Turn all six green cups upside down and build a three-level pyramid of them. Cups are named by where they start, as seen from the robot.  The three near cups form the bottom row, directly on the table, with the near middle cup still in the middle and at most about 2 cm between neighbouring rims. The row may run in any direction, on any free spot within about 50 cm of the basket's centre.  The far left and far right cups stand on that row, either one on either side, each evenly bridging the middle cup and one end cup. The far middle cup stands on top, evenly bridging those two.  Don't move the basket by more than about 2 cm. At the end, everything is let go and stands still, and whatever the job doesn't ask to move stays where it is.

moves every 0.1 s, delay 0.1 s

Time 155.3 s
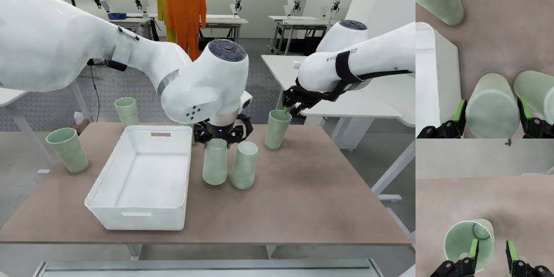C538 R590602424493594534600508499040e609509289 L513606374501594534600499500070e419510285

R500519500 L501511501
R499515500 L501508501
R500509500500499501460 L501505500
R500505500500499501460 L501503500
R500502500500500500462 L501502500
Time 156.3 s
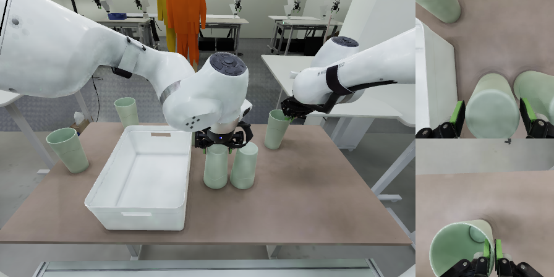C538 R589610424493594534600507500006e607509292 L514610374501594535600499500079e420510287

R500493500500500501495 L500491500
R500486500 L500484500
R498481498500500507495 L499475499500500497500
R496482496500500513495 L500471499499500494500
R492483492500499518495 L499473500499501487500
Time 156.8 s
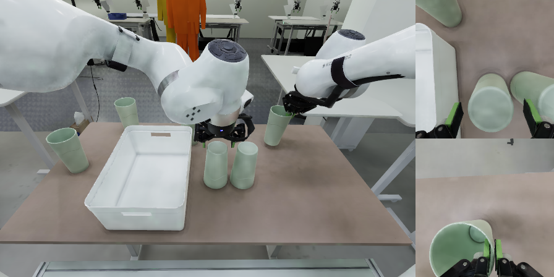C538 R589605424488593534599514499006e609509289 L514602375504594535600496500083e418510284

R488482489500499519495 L500477501499501482500
R483480486500499520495 L498481502500501480500
R483481485500499519495 L499480502500500481500
R482482484500499519495 L501479503499501481500
R481481484501499519495 L500480504499501480500
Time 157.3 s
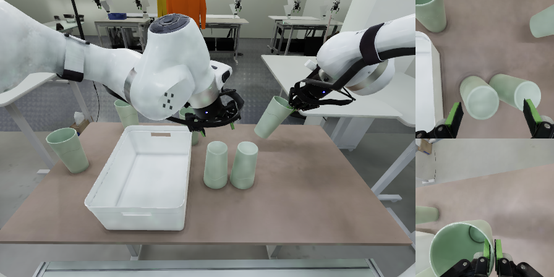C538 R582595418458584534589545499006e615508282 L515589376533587535593464500083e412508272

R481481484501499520495 L500479506500501480500
R481480483501499520495 L500479505500501481500
R481480483501499520495 L501479505500501481500
R481479483500500519495 L500479507500501480500
R481479483500500519495 L500479506500501480500
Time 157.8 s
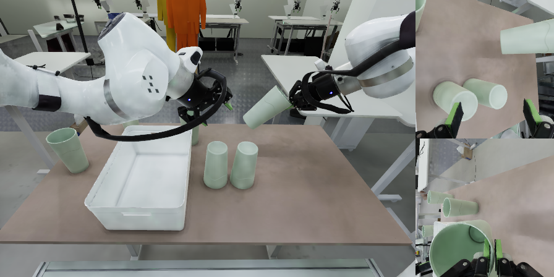C538 R573585410431564534568573499006e623509274 L515578380562570535575434500083e405508270

R481479484501499519495 L500478506500501480500
R481479484501499520495 L501477508500501480500
R482479483501500520495 L501477509501501480500
R481478483501500520495e513505488 L501477508501501480500
R481479482501500519495e513505489 L501476508500501480500
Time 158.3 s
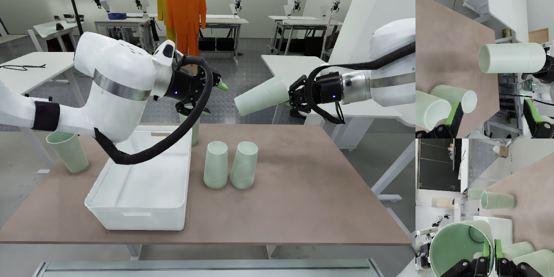C538 R563575401414537534539592499006e631511268 L514566384583544534547412500083e399508273

R482479484501500519495 L501476507500501480500
R482478484501500519495 L500476509501500480500
R483478484501500520495 L500476508501500480500
R483478484501500520495 L500476507501500480500
R486481487501501515495 L499482506501500485500
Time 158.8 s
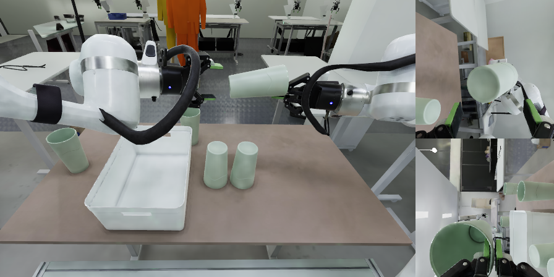C538 R554564393406505534505600499006e638514263 L514553388594512533512401500083e396508275

R490485491501501511495 L499487505501499489500
R496491496501500506495 L500492502500500495500
R498496499 L500497501
R501498501
R500497500
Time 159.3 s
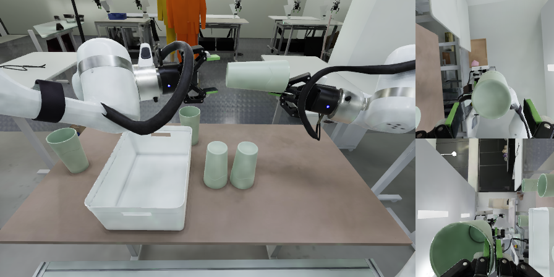C538 R550560389406493535493600500006e642515262 L514548389594500533500400500083e396508276

R499498500
R499498500
hold
R500498500
R500498500
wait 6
L508500502
L515501503
L522502503
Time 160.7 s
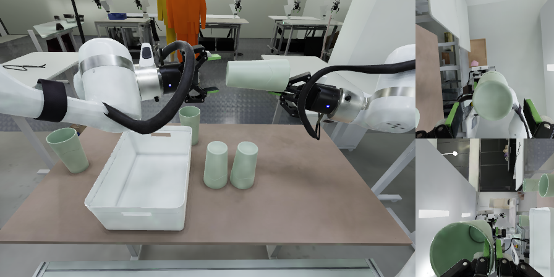C538 R550559390406492534492600500006e642516263 L515548390594499533499400500083e397508276

L522502503
L517500501
L513500501
L507499500500500501460
L505500500500500501460
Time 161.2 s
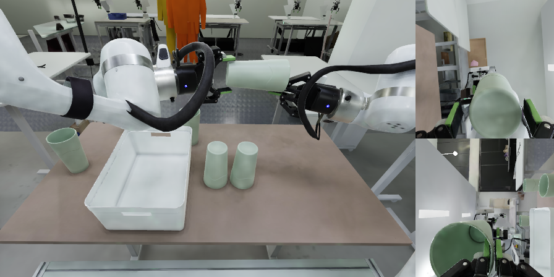C538 R550559390406492534492600500006e642516263 L525549391594499533499400500082e403508280

L502500499500500501460
L501501499500500501460
R500500500500500500535 L501501499500500500460
R501500500500500500535 L501501499500500500460
R508500500500500500533 L500501499500500500460
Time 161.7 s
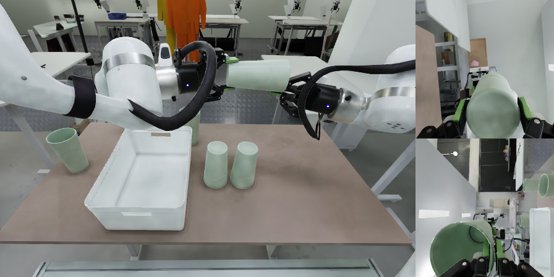C538 R550559390406492534492600500011e642516262 L526549391594500533500400499069e404508280

R516501500500500499525
R524501499500500499516 L498499497500500502490
R527501498499500500508 L497498495500500504490
R516502498499500498500 L495497490499500511490
R504501498500500497500 L495497487499500518490
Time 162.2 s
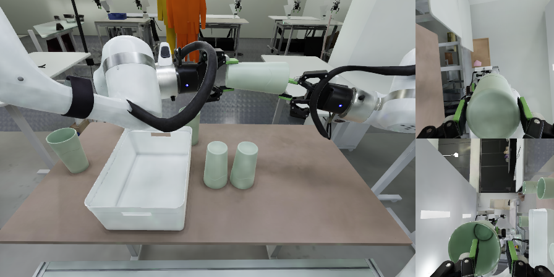C538 R560558390407492535492600500040e644517259 L525549390594504533505400499069e403508279

R495500500500500496500 L495496487500499521490
R496500501500500496500 L497497488500500520490
R498500501500500495500 L498501489499500520490
R498500500499500495500 L497501490499500520490
R500500500499500497540 L497501490500499520490
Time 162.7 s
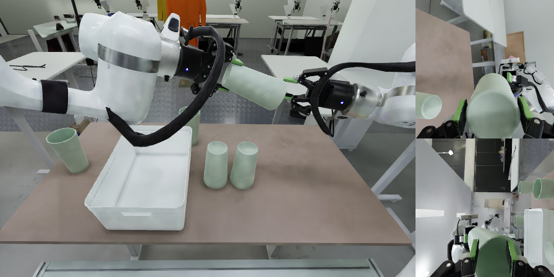C538 R558558390406498535498600501040e643517258 L524549384587537533540408499069e400508274

R502501499500500499540 L498502490500499520490
R503503500500500499540 L500502490499499520490
R502502499500500499533 L500501491499499520490
R501502499499500499525 L500502493500499520490
R501502500499500500517 L502503494501499520490
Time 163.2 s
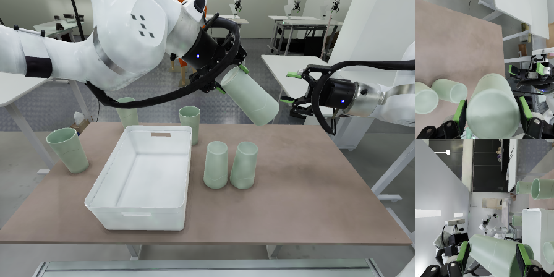C538 R559557390406499535499600501071e643517257 L524551379568566533570429499069e403508270

R501502500500500499509 L504504496501499520490
R501502500 L503504496500499520490
R501502500 L502504497500499520490
R501502500 L503505497501499519490
R501502500 L504506498501499519490
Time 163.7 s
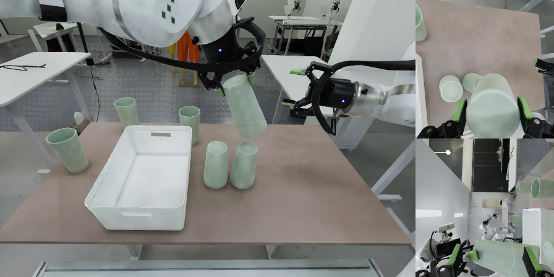C538 R559557390406499535499600501084e643517257 L525555376539586533591459499069e411508274

L503507498501499519490
L502505500501499517490
L502504500501499514490
L501504500500499511490
L501504500500499510490
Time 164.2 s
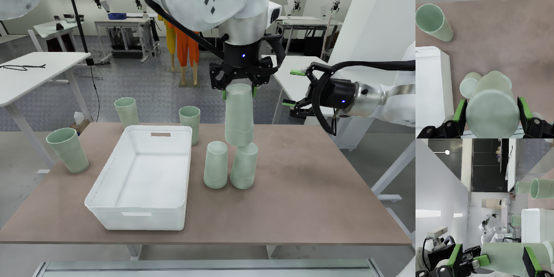C538 R559558390406500535500600501084e643517257 L526560374511594533599488499069e419510284

L501503500501500508490
L501503500501500506490
L500502500501500503490
L500501501
hold
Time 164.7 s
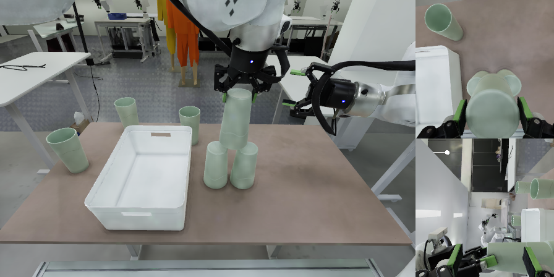C538 R559558390406500535500600501084e643517257 L526563374501594533600500499069e423511289

hold
hold
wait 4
L500506499
L499512499501500499490
L499515500
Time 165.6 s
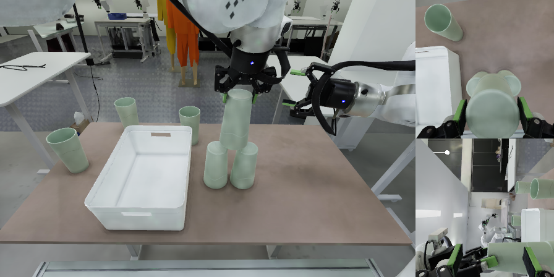C538 R559558390406500535500600501084e643517257 L526564374501594534600499499069e423511289

L498513501
L499509500
L500507500
L500504500
L500502501
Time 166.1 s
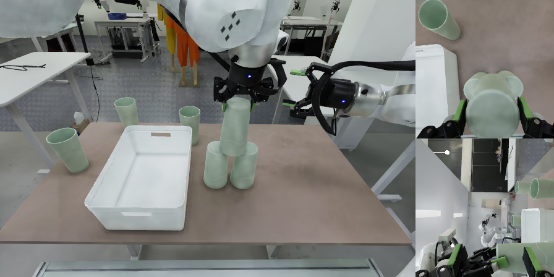C538 R559558390406500535500600501084e643517257 L526570374502594535600499499069e422511288

hold
hold
L500500501500500500514
L500500501500500500514
L500499500500500500514
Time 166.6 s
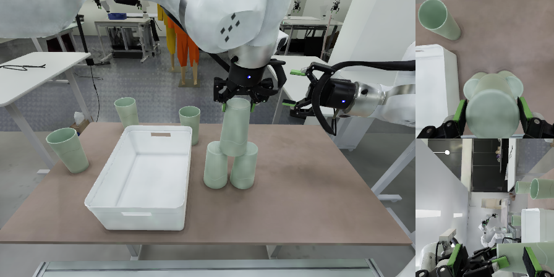C538 R559558390406500535500600501084e643517257 L526570374502594535600499499072e422511288

L500499500500500500508
L498484500
L496470500
L494464499499500499500
L482479500
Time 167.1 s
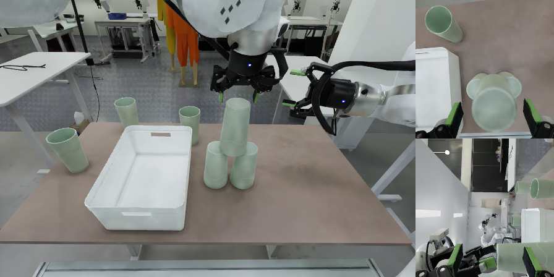C538 R559558390406500535500600501084e643517257 L525562375502593536600498500083e421511287

L470492503499500499500
L465495503500500498500
L467496501
L467501501499501498500
L467503503
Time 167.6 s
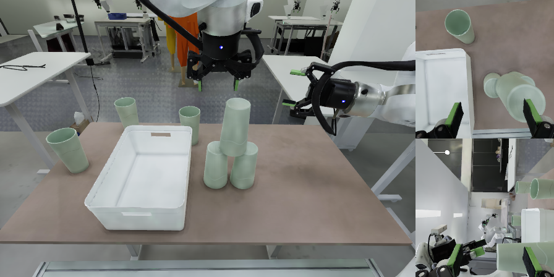C538 R559558390406500535500600501084e643517257 L510556376504594535600496500083e414508278

L466502502
L466503500
L467504501500500498500
L467505503
L467506502
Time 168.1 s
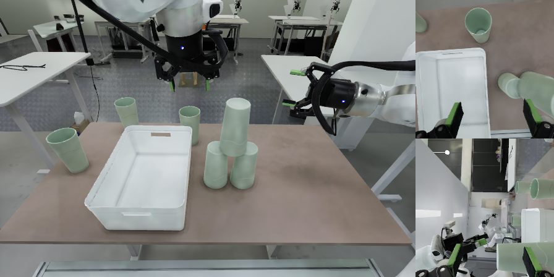C538 R559558390406500535500600501084e643517257 L491557378506594535600494500083e406508267

L468506502
L468506502
L467507502
L468507502499501498500
R498494500 L468508502
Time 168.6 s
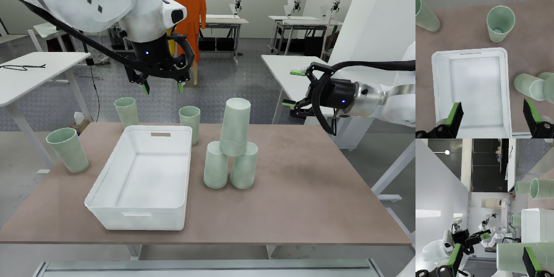C538 R559558390406500535500600501084e643517257 L474561379506594535600493500083e400509259

R496488500 L467508502
R495485500 L468509501
R491486500 L469508501
R485486500 L468509503
R483487500 L468509503500500499460
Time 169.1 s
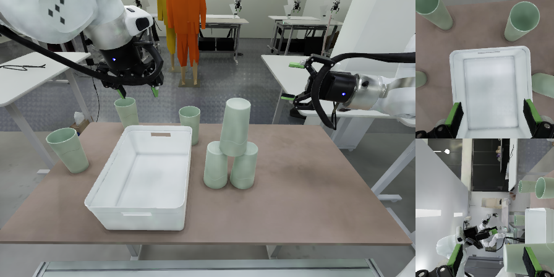C538 R556552389406500534500600501084e642517256 L456565381507594534600492500083e395511252

R485491501 L467510502500500499460
R488493501 L468509501500501500460
R487492501 L468509502500501500470
R486491502 L468510503501500500479
R486492502 L468510503501500500488
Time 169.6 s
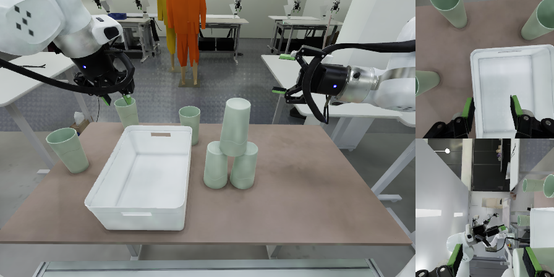C538 R548547389406500534500600501084e641516257 L439570382508594534600492500047e391513247

R484490502 L468510502
R481487501 L467510502
R480485501 L467511503
R480486501 L468510503
R480486502 L468510503
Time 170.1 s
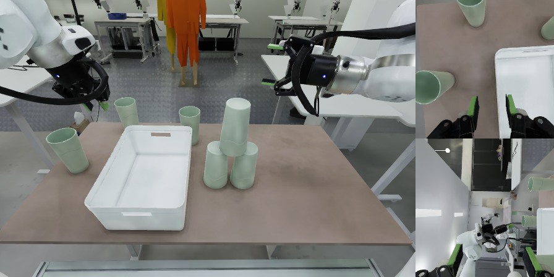C538 R539541389406500534500600501084e639515259 L421575383508594535600492500040e389514244

R480486502 L468510503
R480486502 L468511502
R480486501 L468510502
R481486501 L468510503
R480486502 L468511503
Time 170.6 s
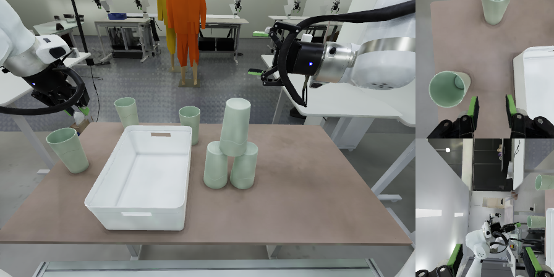C538 R528534389406500534500600501084e636513262 L404581385508594535600492500040e388515243

R480486502 L468512503
R480486502 L468512504
R481486501 L468511504
R481486501 L468512504
R481487501 L470512504
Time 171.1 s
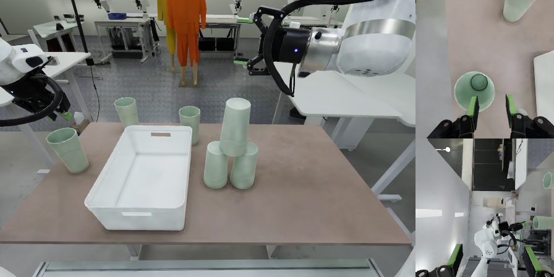C538 R518527390406500534500600501084e631511265 L387587386508593535600492500040e387515244

R484489502 L474512503
R489491502 L479512503
R492492501 L482510503
R493494500 L485509502
R494495500 L488507502
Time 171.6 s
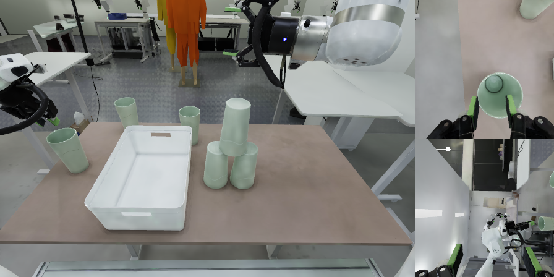C538 R511522390406500534500600501084e628510268 L375593387508593535600492500040e386514247

R495495501 L490505501
R497496501 L492504502
R498498501 L495503501
L496504501
L497505501
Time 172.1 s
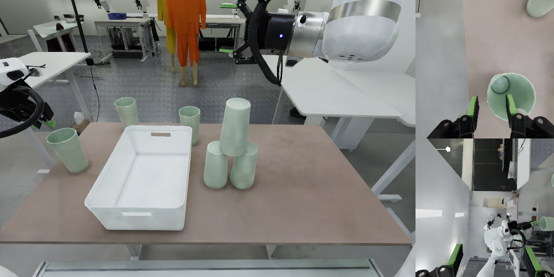C538 R509520390406500534500600501084e627510268 L371595387508593535600492500040e385513249

L497507501
L498507501
L499504501
hold
hold
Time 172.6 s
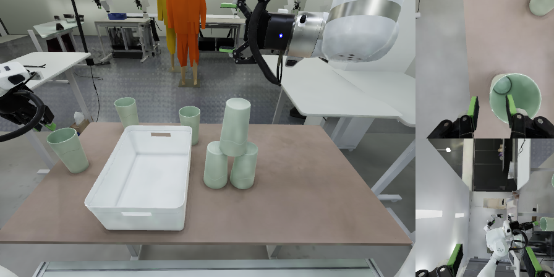C538 R509520390406500535500600501084e627510269 L370598387508593535600492500040e385513250

hold
L500507501
L500515502499501499500
L500523503
L500524502
L501520501
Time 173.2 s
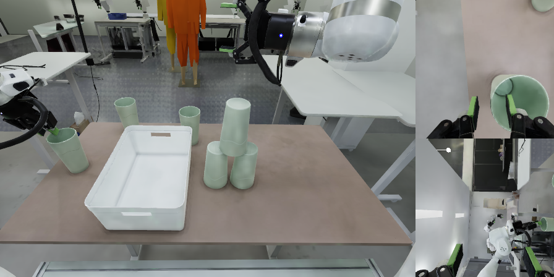C538 R509520390406500535500600501084e627510269 L370604388509594533600491499040e385512253

L501516500
L500509501500500500460
L500506500500500500460
L500502500500500500464
L500501500500500500473
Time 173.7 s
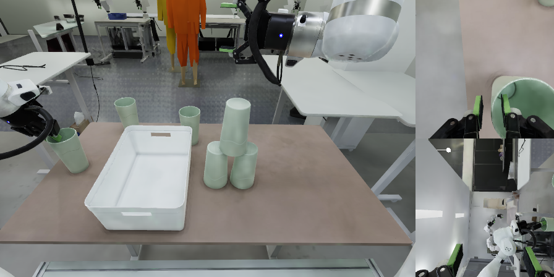C538 R509520390406500535500600501084e627510269 L370610388509594534600491499022e385511256

L500500500500500500482
L500500500500500500492
L501490500500500498494
L501479500500500496494
L509466499500500488494
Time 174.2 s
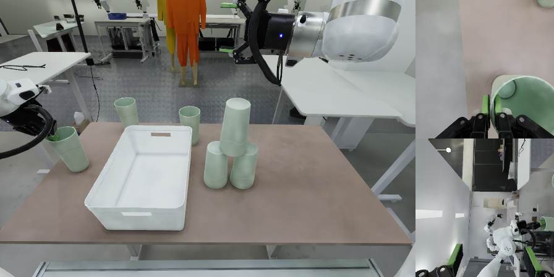C538 R509520390406500535500600501084e627510269 L370608389510594534599490499006e385512255

L516461499500500482494
L526462500500501479494
L531464500500501480494
L538466500500501480494
L540465500500500480494
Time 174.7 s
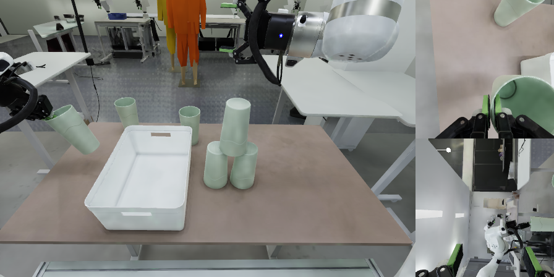C538 R509520390406500535500600501084e627510269 L382589389539585534591458499006e378515250

L543466500499500480494
L545467500500501481494
L541472500500501483494
L535476500500500486494
L531480500500500488494
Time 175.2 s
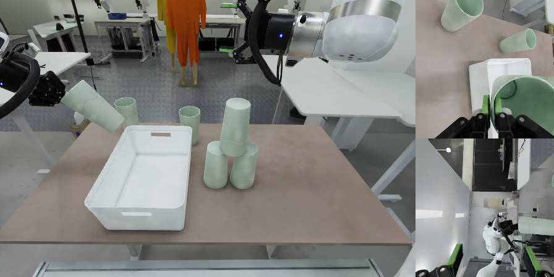C538 R509520390406500535500600501084e627510269 L404573389566568533572430499006e371519248

L531480500500500488494
L532481499500499488494
L532481499500499489494
L531482500500500489494
L531481500500500489494
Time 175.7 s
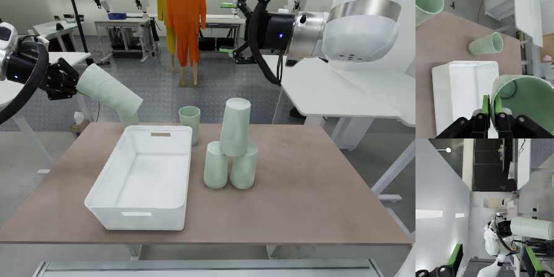C538 R509520390406500535500600501084e627510269 L420563389578552533555417500006e367521247

L531481501500500489494
L531481500500500489494
L531482500500500489494
L532482500500499489494
L532482499501499489494
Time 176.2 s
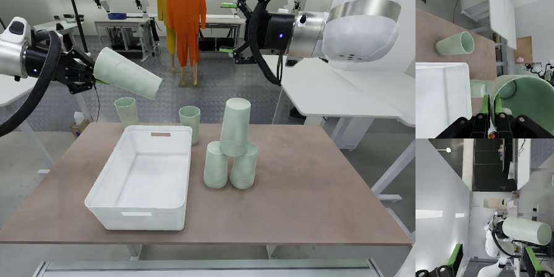C538 R509520390406500535500600501084e627510269 L436553389587536533538407500006e362523250

L531481499501500488494
L530481500500500488494
L530481501500500489494
L531480500501500489494
L531479499501500488494
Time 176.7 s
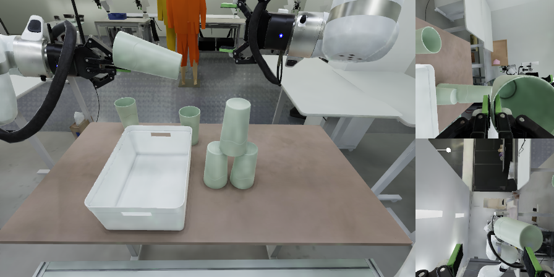C538 R509520390406500535500600501084e627510269 L451545390592519533520402500006e358524255

L535474500500499486494
L539471501500499484494
L534473501501500486494
L526479502501500490494
L509488502500500495494
